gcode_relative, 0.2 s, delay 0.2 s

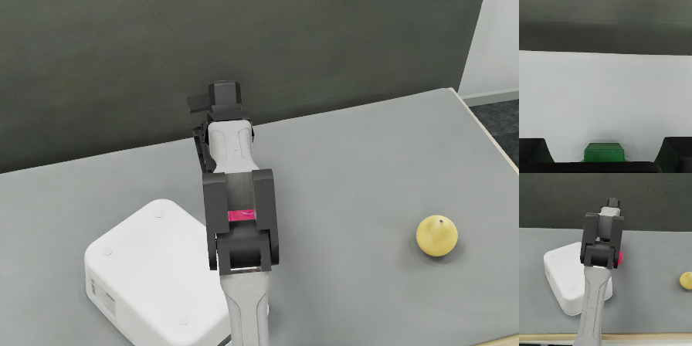R 507 -276 21, 55 -18 -82, -31 -95 0, 36. Camera -241 175 961, 56 -40 -73, -59 -81 0

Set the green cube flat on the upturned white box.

G91 G1 X0.2 Y0.0 Z-0.4 A-0.1 B-0.2 C0.1 S28.6
